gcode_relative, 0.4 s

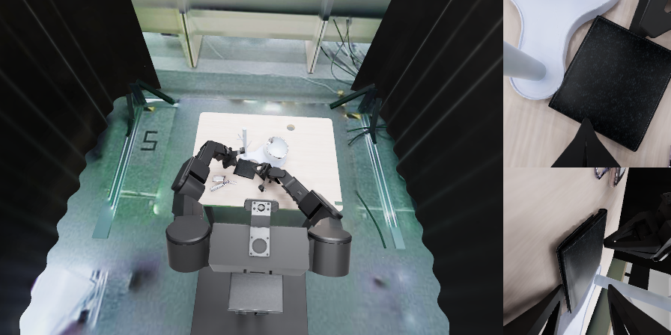R 518 9 29, 43 81 -40, 8 40 91, 45. L 550 115 24, 12 -48 -87, -97 -22 -1, 0. Camera -183 31 1300, 49 0 -87, 4 -100 2

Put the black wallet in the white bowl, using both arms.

T1 G91 G1 X0.4 Y0.7 Z1.9
T2 G91 G1 X-7.0 Y-8.6 Z0.2
